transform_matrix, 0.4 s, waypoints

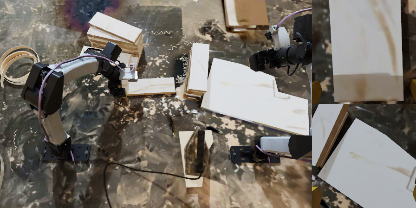R 284 -373 287, 47 17 -86, 30 -95 -3, 94. L 311 165 40, 2 -40 -92, -100 -6 0, 94. Camera -179 6 962, 39 1 -92, 1 -100 -1
right matrix: 0.829 0.297 0.474 0.284 0.245 -0.955 0.170 -0.373 0.503 -0.025 -0.864 0.287; gripper: 0.094
left matrix: 0.052 -0.998 0.023 0.311 -0.916 -0.056 -0.396 0.165 0.397 0.000 -0.918 0.040; gripper: 0.094

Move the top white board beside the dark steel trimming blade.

right matrix: 0.563 0.743 0.362 0.295 0.570 -0.666 0.481 -0.255 0.599 -0.064 -0.798 0.248
left matrix: 0.443 -0.883 0.154 0.349 -0.822 -0.469 -0.323 0.271 0.358 0.017 -0.934 0.100
